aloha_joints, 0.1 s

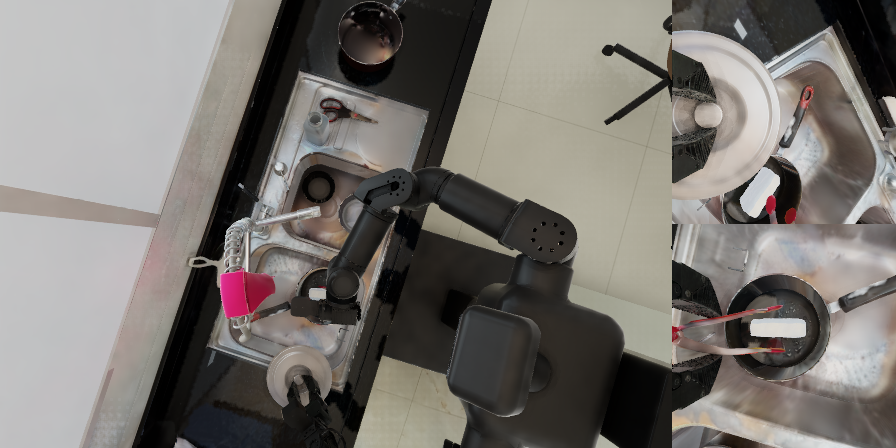R joints -64 -15 95 -89 -143 24 -76, 319 42 223, 1 -2 -100, 24 -97 3, 37. L joints 14 86 -16 -124 70 32 6, 360 298 264, 43 -30 -85, -57 -82 0, 27. Camera 374 -100 1532, 2 -5 -100, -95 -30 0
[0.251, 1.494, -0.284, -2.168, 1.220, 0.556, 0.105, 0.29, -1.115, -0.257, 1.659, -1.554, -2.500, 0.423, -1.334, 0.39]

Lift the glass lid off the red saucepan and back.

[0.251, 1.494, -0.284, -2.168, 1.220, 0.556, 0.105, 0.00, -1.103, -0.212, 1.714, -1.471, -2.463, 0.421, -1.271, 0.40]
